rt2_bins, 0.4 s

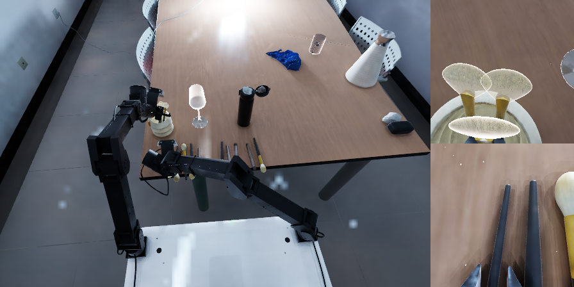R 346 195 13, 65 8 -76, 3 -100 -8, 19. L 547 230 114, 59 -29 -75, -42 -91 2, 7. Camera -179 22 881, 57 -3 -82, -8 -100 -2

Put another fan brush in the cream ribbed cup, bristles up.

0 128 128 128 128 128 128 203 128 128 128 128 128 128 255
